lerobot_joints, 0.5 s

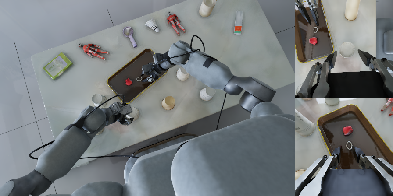R joints -35 66 -17 69 -8 -18 -55, 450 1 40, 6 55 -83, 99 -10 0, 36. L joints 41 -31 35 -109 -14 32 33, 285 123 89, 7 -41 -91, -99 -17 0, 65. Camera 121 85 1156, 19 -6 -98, -32 -95 0
{"right_j1.pos": -35.2, "right_j2.pos": 66.2, "right_j3.pos": -17.1, "right_j4.pos": 68.7, "right_j5.pos": -7.9, "right_j6.pos": -18.5, "right_j7.pos": -55.4, "right_grip.pos": 36, "left_j1.pos": 41.4, "left_j2.pos": -31.4, "left_j3.pos": 34.7, "left_j4.pos": -108.6, "left_j5.pos": -13.8, "left_j6.pos": 32.4, "left_j7.pos": 32.6, "left_grip.pos": 65}

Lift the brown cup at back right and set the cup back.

{"right_j1.pos": -43.7, "right_j2.pos": 54.8, "right_j3.pos": -12.2, "right_j4.pos": 93.6, "right_j5.pos": -9.0, "right_j6.pos": -32.5, "right_j7.pos": -59.0, "right_grip.pos": 65, "left_j1.pos": 40.5, "left_j2.pos": -23.8, "left_j3.pos": 31.5, "left_j4.pos": -115.7, "left_j5.pos": -17.5, "left_j6.pos": 33.1, "left_j7.pos": 34.9, "left_grip.pos": 65}
